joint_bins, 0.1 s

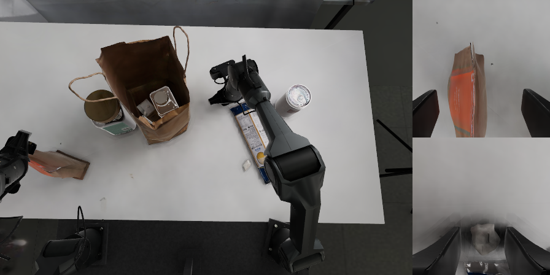R joints 35 137 -109 0 65 -6, 455 -136 12, 3 1 -100, 41 -91 0, 39. L joints 3 62 -53 22 65 -71, 228 393 199, 28 37 -89, 92 -38 13, 69. Camera 194 -42 747, 17 -2 -99, 1 -100 2

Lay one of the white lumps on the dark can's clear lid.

128 127 129 129 128 127 72 128 128 128 128 128 128 177
